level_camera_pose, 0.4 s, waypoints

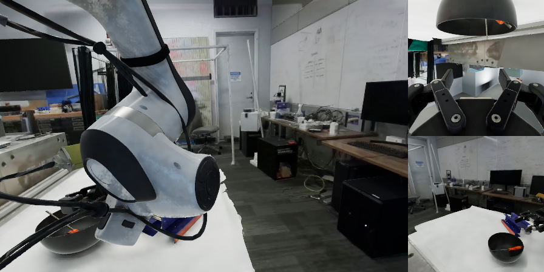R -277 208 418, -81 27 52, -54 0 -84, 78. Camera 362, -1 22 98, 100 5 0
R431552355419527552446500416078

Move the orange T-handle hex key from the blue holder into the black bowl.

R433541352420526553445500417088
